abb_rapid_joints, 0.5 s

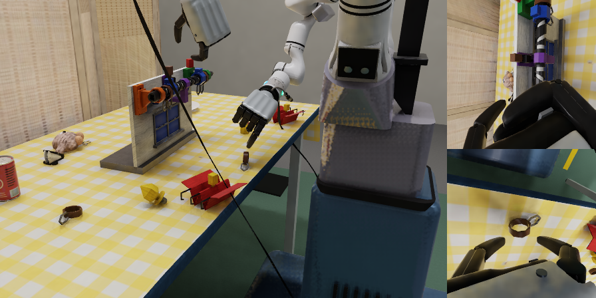R joints 51 -95 -1 -71 -133 57 -17, 248 2 54, 20 29 -94, -24 94 24, 42, tips -7 68 134, -6 131 141, -14 89 85, -32 88 81, -51 93 79. L joints -92 -57 -24 -60 -156 87 1, 378 81 292, 70 -25 -67, -70 -4 -72, 38, tips 13 66 135, 15 126 141, 20 86 84, 37 87 77, 55 94 72. Camera -49 878 391, 36 -86 -35, -92 -39 0
T_ROB_R: MoveAbsJ [51.2,-95.3,-1.3,-71.4,-133.4,57.0,-17.1], vmax, fine, tool0;
T_ROB_R: g_MoveTo 42.4;
T_ROB_R: Set_thumb [-7.0,68.3,134.4];
T_ROB_R: Set_index [-5.7,131.3,141.3];
T_ROB_R: Set_middle [-13.9,88.6,85.5];
T_ROB_R: Set_ring [-31.9,88.0,81.1];
T_ROB_R: Set_little [-51.1,93.5,78.8];
T_ROB_L: MoveAbsJ [-91.9,-56.6,-23.9,-60.0,-156.3,87.2,1.1], vmax, fine, tool0;
T_ROB_L: g_MoveTo 38.5;
T_ROB_L: Set_thumb [13.2,65.6,134.6];
T_ROB_L: Set_index [15.4,125.9,141.4];
T_ROB_L: Set_middle [20.2,86.1,83.8];
T_ROB_L: Set_ring [37.4,87.4,77.3];
T_ROB_L: Set_little [55.5,94.1,72.5];

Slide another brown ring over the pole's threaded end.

T_ROB_R: MoveAbsJ [51.4,-103.5,-2.2,-58.9,-134.3,60.4,-13.9], vmax, fine, tool0;
T_ROB_R: g_MoveTo 48.6;
T_ROB_R: Set_thumb [-7.0,68.4,134.4];
T_ROB_R: Set_index [-5.7,131.2,141.3];
T_ROB_R: Set_middle [-13.9,88.6,85.4];
T_ROB_R: Set_little [-51.1,93.5,78.7];
T_ROB_L: g_MoveTo 44.2;
T_ROB_L: Set_thumb [13.2,66.3,134.5];
T_ROB_L: Set_index [15.4,125.2,141.2];
